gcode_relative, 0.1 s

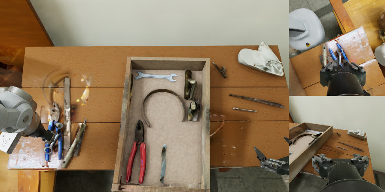R 307 -336 119, 79 23 -57, 28 -96 0, 102. L 334 374 56, 1 0 -100, 42 91 0, 21. Camera 111 55 943, 40 0 -92, -1 -100 0

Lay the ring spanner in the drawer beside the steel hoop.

T2 G91 G1 X1.3 Y0.0 Z-11.0 A0.0 B-0.1 C-0.1 S21.0
